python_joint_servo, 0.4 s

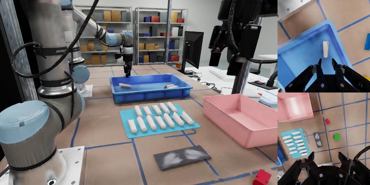R joints 65 -89 86 -83 -91 -13, 496 -461 350, -7 1 -100, -21 -98 0, 87. L joints -67 -84 -132 -54 90 -131, 396 396 103, -1 0 -100, 44 90 0, 41. Camera 213 -791 448, 20 90 -37, 98 -22 1
right.servo_j([1.137, -1.553, 1.496, -1.456, -1.583, -0.228])
right.gripper.move(0.087)
left.servo_j([-1.174, -1.463, -2.296, -0.949, 1.572, -2.293])
left.gripper.move(0.041)

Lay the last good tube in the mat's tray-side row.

left.servo_j([-1.177, -1.535, -2.346, -0.828, 1.572, -2.295])
